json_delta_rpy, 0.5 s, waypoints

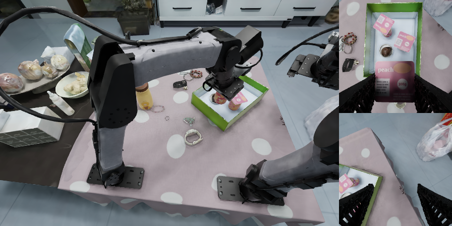R 349 -421 188, 49 -27 -83, -48 -88 0, 92. L 304 -144 154, 35 -28 -89, -70 -71 -5, 62. Camera -83 0 551, 56 10 -82, 11 -99 -5

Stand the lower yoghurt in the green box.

{"right": {"position": {"x": -0.4, "y": 0.3, "z": 0.1}, "rotation": {"roll": 0.1, "pitch": -0.1, "yaw": 0.1}}, "left": {"position": {"x": 3.5, "y": -18.2, "z": 1.3}, "rotation": {"roll": -3.2, "pitch": 0.5, "yaw": -1.7}, "grip": 0.60}}
